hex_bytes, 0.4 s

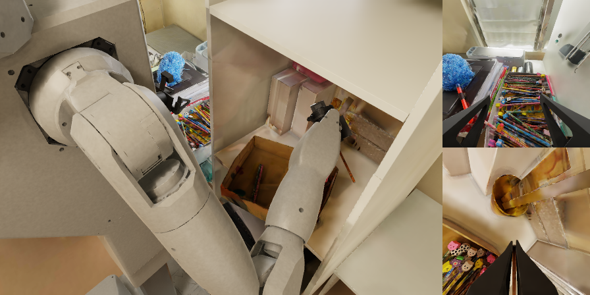R 358 701 690, 41 77 48, 86 -50 8, 6. L -162 736 951, 64 38 67, 72 3 -70, 89. Camera 1053, 0 73 68, 100 0 0

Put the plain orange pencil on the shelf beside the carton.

59082A8397F7671862FFF800800800800800800028
